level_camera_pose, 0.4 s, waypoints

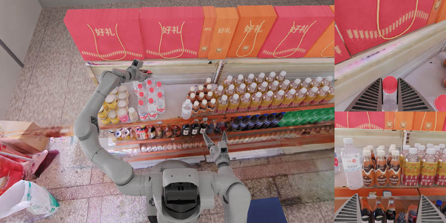R 285 1156 502, -4 34 94, 100 -1 4, 119. L -132 1035 891, 43 65 63, 83 0 -56, 30. Camera 1267, -1 87 50, 100 1 0
R571789376496534594600499504119 L467759473543565563583500444030

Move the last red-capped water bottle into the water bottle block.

L465761473543564563583500444019
